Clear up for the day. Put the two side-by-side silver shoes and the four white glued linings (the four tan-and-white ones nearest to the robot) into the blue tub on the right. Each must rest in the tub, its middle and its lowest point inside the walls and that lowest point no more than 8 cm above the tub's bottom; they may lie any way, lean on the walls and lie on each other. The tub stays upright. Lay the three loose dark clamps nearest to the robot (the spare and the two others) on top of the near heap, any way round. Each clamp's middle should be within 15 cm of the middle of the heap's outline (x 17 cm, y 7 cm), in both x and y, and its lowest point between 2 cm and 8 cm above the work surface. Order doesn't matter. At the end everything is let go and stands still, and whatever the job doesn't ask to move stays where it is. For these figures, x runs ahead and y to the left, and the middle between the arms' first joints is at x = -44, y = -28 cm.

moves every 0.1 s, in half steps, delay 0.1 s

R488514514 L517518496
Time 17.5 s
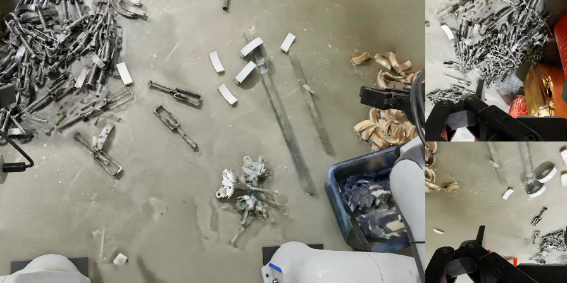C573 R618660319497587549400499495088e612617168 L438664307499588548400503492088e462619158

R474526529498502500500 L536536491498498500500
R447558557494510501500 L571572482492486497500
R425582582489516505500 L600600476487474492500
R411606598479528507500 L619624471480458487493
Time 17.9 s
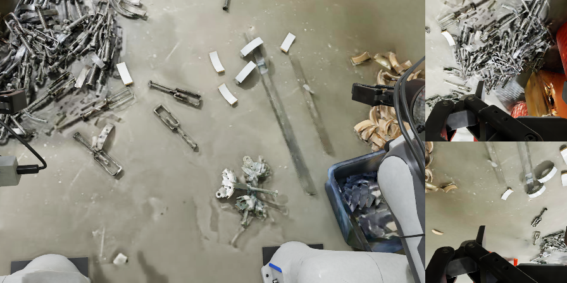C573 R612666324498587549400499498088e611612175 L445672305498590543401504487088e463619159

R408620608472536510500 L622638469474446484493
R409626612464546511478 L615646470468436483477
R412626619460552512478 L609652473462430480483
R418630619458558514464 L604660479458426480480
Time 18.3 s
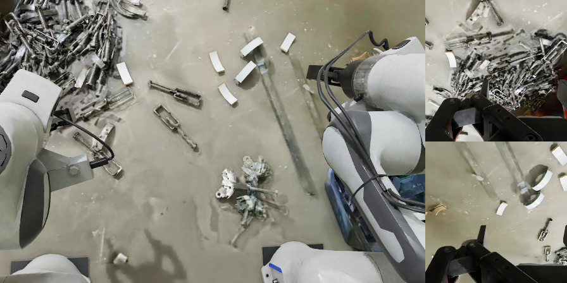C573 R598684335504594535402497518076e607598197 L462693299494596528409507458069e466615163

R420636622457560516473 L601666484457426478490
R423644616459558516482 L597674488458434480500
R427648611460556514491 L594680489460440480500
R435654600464548511500 L584680492468454485500
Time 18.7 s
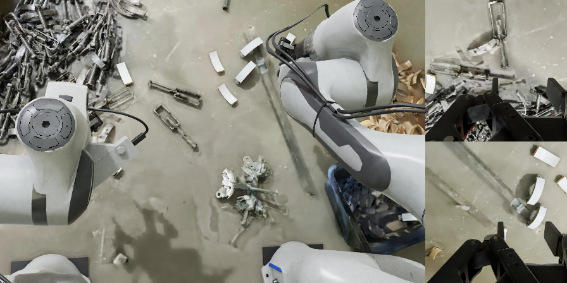C573 R586705349503599516411496545049e604592231 L474717296497600509429504429058e469602184

R442656593466542509500 L578680495475468488500
R452656580475532506500 L561650501483480490500
R459656571483522504500 L548622505487486490500
R470628556492514501500 L535576509491490493500
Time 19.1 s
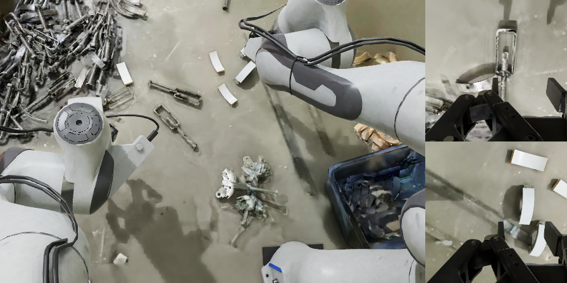C573 R578728358500600501420499560049e606597260 L481740293499600501438500421058e469592212

R478602541496508499500 L527540512495494495500
R490558529 L520516515
R497522524 L514502514
R501500520 L508498513
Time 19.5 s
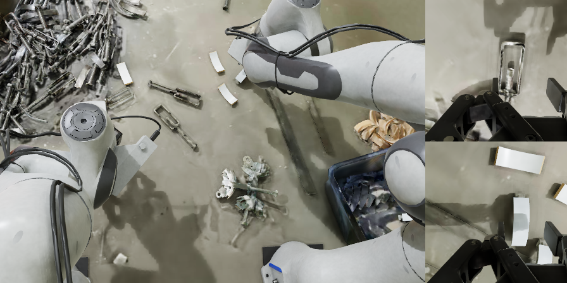C573 R575742361499600498422500562049e607604273 L483746293501600498440499420058e468591225

R504492517 L506498511
R504492513 L505498509
R507494509 L503500505
R505496507
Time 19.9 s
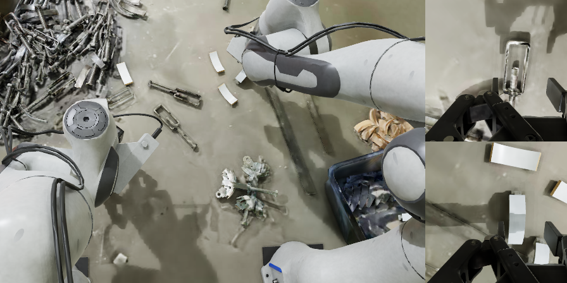C573 R575741363499600499422500562049e607605274 L484745295501600499440499420058e468591225

R504498503
hold
hold
hold
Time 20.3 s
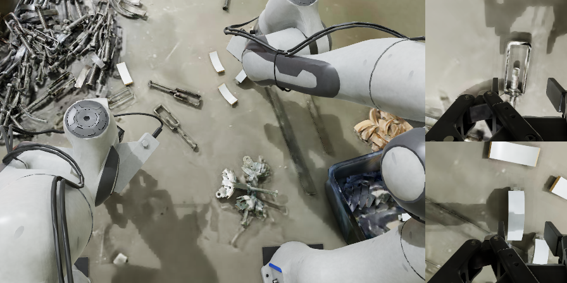C573 R575741364500600500422500563049e607605274 L484745295501600498440499420058e468591226

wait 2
R508518497 L508516501
R512538498 L516532502504502503500
R512550498 L514544500
R506554499 L512548498
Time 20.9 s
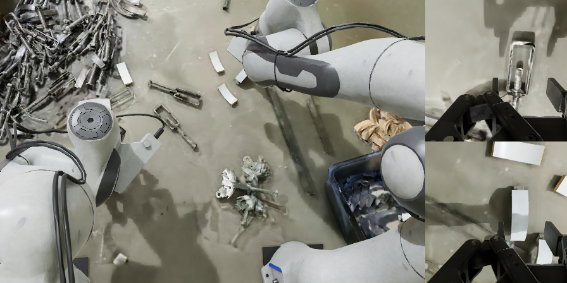C573 R577744363501600498422502563049e607606276 L485748296499600501439500421058e468592230

R499546504 L507542495
R495534505 L503534494
R493520507 L505520497
R493510509 L504510499
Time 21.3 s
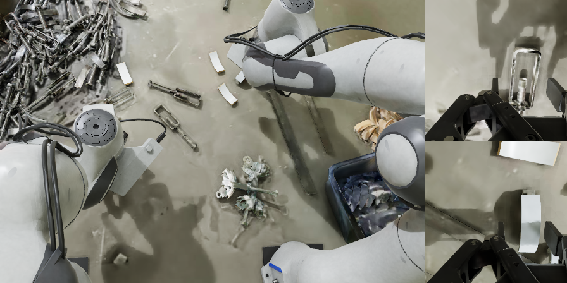C573 R578750362501600497422503563049e607608279 L486753295500600500439500420058e465593239

R493504509
R495504509
R497504508
R497504504
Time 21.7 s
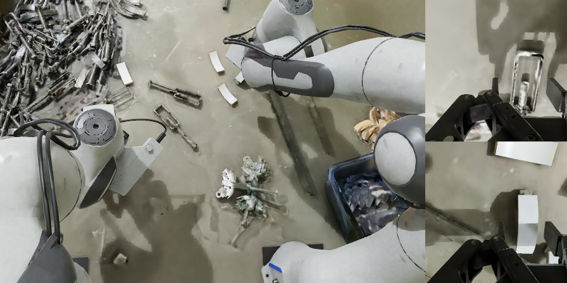C573 R577750363501600499422501563049e607608279 L486754295500600500440500420058e465593241

hold
hold
hold
hold
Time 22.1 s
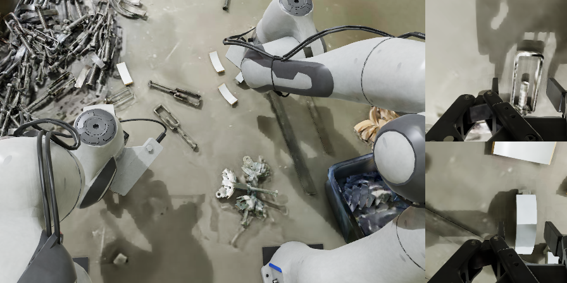C573 R577750363500600499422501563049e607608279 L486754295500600500440500420058e465593241

hold
R500500500500500500460 L498500500500500500460
R500500500500500500460 L498500500500500500460
R500500500500500500460 L498500500500500500460
R500500500500500500462 L498500500500500500460
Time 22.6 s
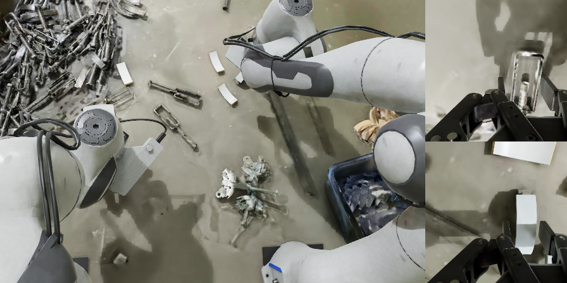C573 R577750363500600499422501563029e607608279 L486754295500600500440500420037e465593241

R500500500500500500471 L498500500500500500464
R500500500500500500478 L498500500500500500470
R500500500500500500479 L498500500500500500470
R500500500500500500479 L498500500500500500470
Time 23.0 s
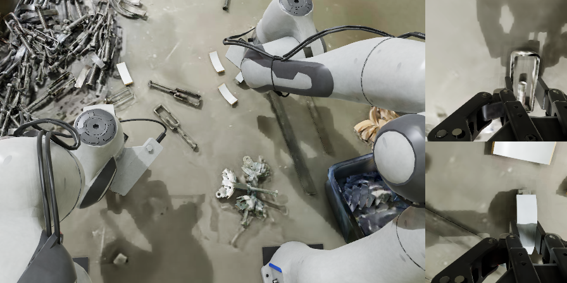C573 R577750363500600499422501563021e607608279 L486754295500600500440500420031e465593239

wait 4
R500476500 L498474500
R500452500 L498448500
R507402493 L490400513500506502490
R513358482 L486356524501512504490
R542346447 L462346567505530505490
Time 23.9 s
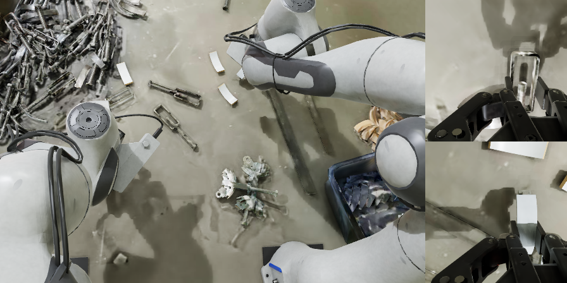C573 R578743365501600501423500564021e607605274 L484747296501600497440499420031e467592230

R569350417493496503490 L437354598506546503490
R602382381491496505490 L416388621504564501490
R624410358489494506490 L402422633498580502490
R634432346489494508490 L396456643494588501490
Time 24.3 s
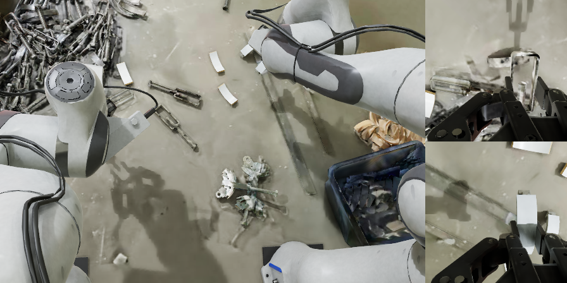C573 R589724357501600499423501564021e608596258 L474726313499600503420501440031e468591219

R636442344489494508490 L399476651492592501490
R634446344488494510490 L404496658490586499490
R628448345490494513490 L405506664488578498490
R621452346490494513490 L405516666488558498490
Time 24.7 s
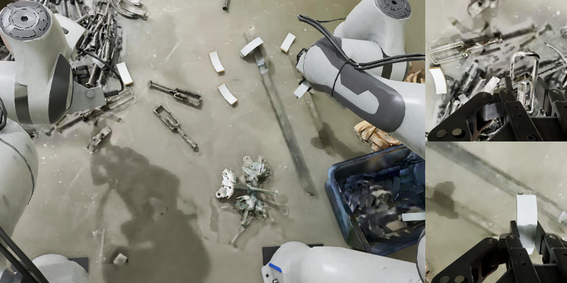C573 R612717338498600493422503563021e608592239 L457721334498600504402499479031e461592232

R617456347490494515490 L405522670490540497490
R613462349490494515490 L412536659490524497490
R613466351492494515490 L420548648490514497490
R613470351492494513490 L446578609490508497490
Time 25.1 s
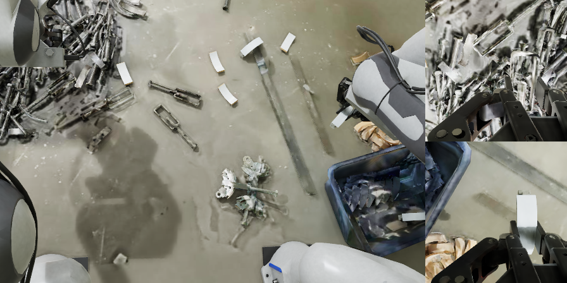C573 R632712319493599488422503563021e608591225 L442723356499600503400499493031e452597252

R615474349492492511490 L468602578492506497490
R613478349492492511490 L489602545492504497490
R611480350495492509490 L500590530496504499490
R610482352497494510490 L505564523
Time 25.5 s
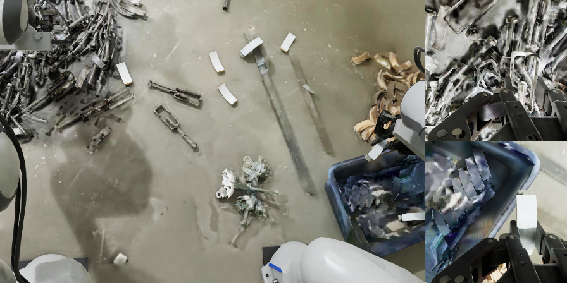C573 R650709301490598484422503562021e607592216 L437736363500600500400500494031e446604264

R610486356497494508490 L505544521
R607488360499494506490 L505524519
R603492363499492506490 L506510517
R581496386499492506490 L506504517
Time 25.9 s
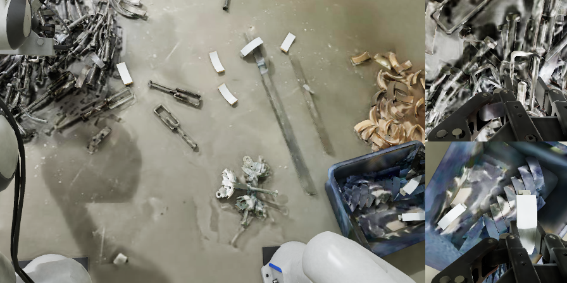C573 R672708278489598482422503562021e605593210 L437743364500600499400500495031e444608269

R564496408499494506490 L506502515
R534494446501494504490 L506504513
R516492474501494504490 L506504513
R504494488499492504490 L505506511
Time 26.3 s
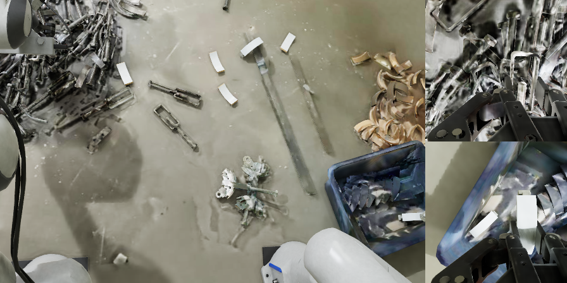C573 R680708267488598482422502562021e605593209 L437742365500600500400500496031e445608269

R499494494499492504490 L503504508
R499494494499492504490 L501504504
R497494493499494504490
R497494493
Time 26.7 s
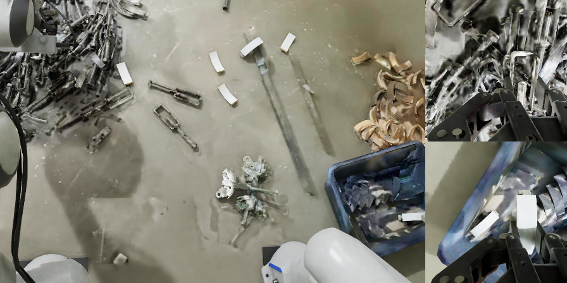C573 R680708267488598482420501561021e605593209 L438743366499600500400499496031e445609270

R497494495
R499496496
hold
hold
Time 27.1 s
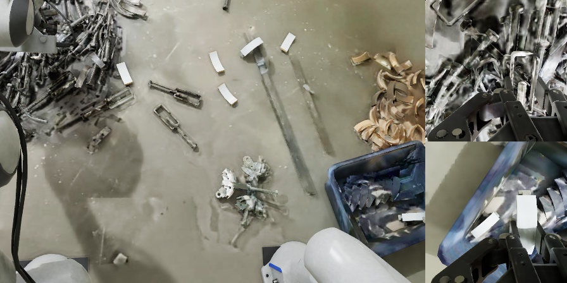C573 R680708266487597481420501560021e605593209 L438743366499600500400499495031e445609270

R495500503
R495500503
R497500504
R497500504
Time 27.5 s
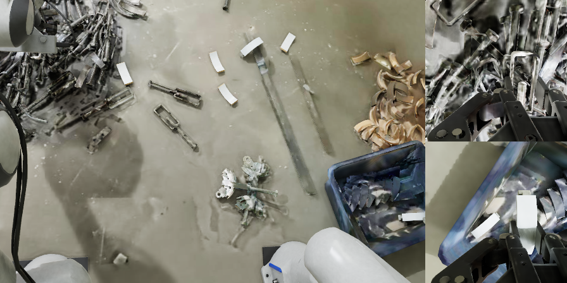C573 R680707266487597481419501559021e604593209 L438743366499600500400499495031e445609270

R497502504
hold
hold
hold
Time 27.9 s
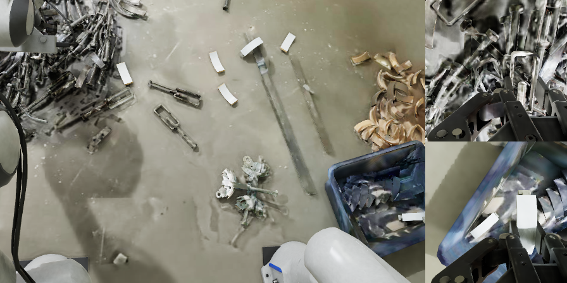C573 R680707266487597481420500560021e604593209 L438743366499600500400499495031e445609270

hold
R491526491
R483552481
R483608481
R490656486
R495668489
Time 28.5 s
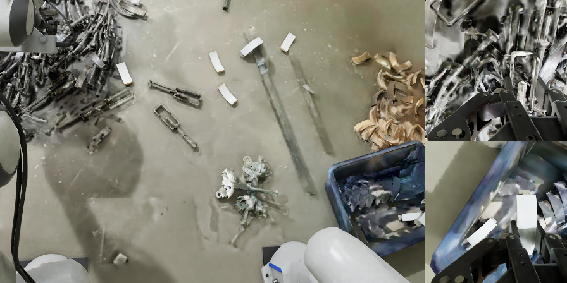C573 R677717265486597482420499560021e608592213 L438743366499600500400499495031e445609270

R500662488
R505628491
R508602497
R508572501
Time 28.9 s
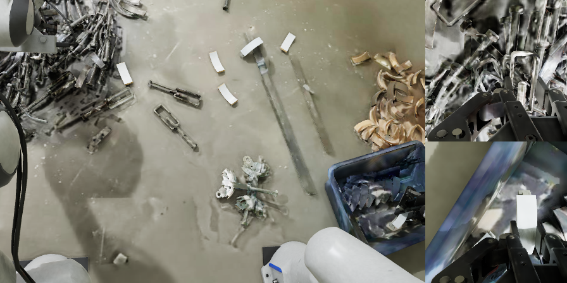C573 R677738263485597481421500561021e618591225 L438743366499600500400499495031e445609270

R505554505
R503534507
R503518507
R503508508505496497490
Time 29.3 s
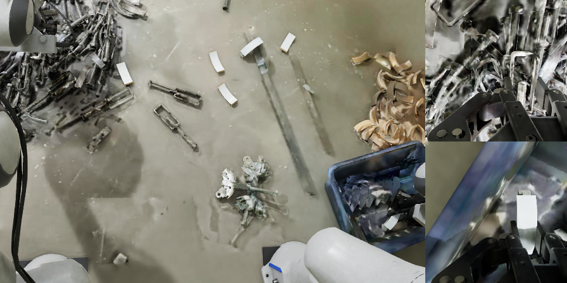C573 R677745263485597480421501561021e623592232 L438743366499600500400499495031e445609270

R503502508505496497490
R503500508505498497490
R503500508505498497490
R501500506
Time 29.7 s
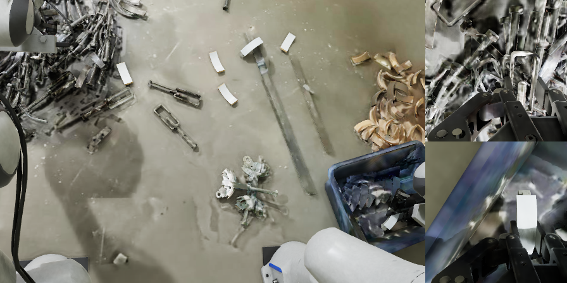C573 R678745263486597480420501560021e624592233 L438743366499600500400499495031e445609270

hold
hold
R496502499
R496500497
